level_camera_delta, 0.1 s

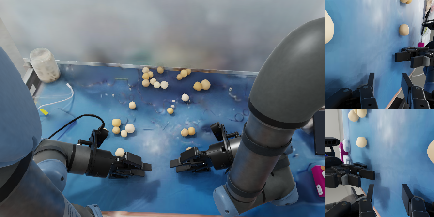R 69 675 296, -88 46 -5, 46 89 2, 40. L -28 674 281, 88 46 6, 46 -89 4, 39. Camera 711, 3 79 61, 100 -4 0

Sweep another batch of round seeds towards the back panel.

R500504510500501500499 L500505509500500500501
